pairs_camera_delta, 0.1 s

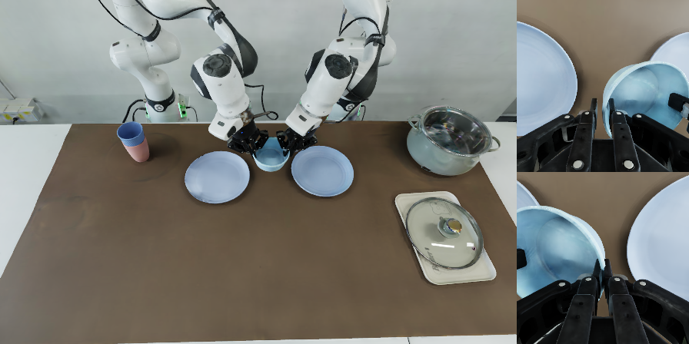R -15 -58 971, 23 55 80, -97 22 13, 3. L 97 -64 979, -27 54 80, -96 -6 -28, 17. Camera 899, 2 -59 -81

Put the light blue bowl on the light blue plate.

R: position x=+0 y=+0 z=+0 grip=-3 | L: position x=-1 y=+2 z=+1 rotation rx=+0.0 ry=+0.0 rz=+0.0 grip=-17
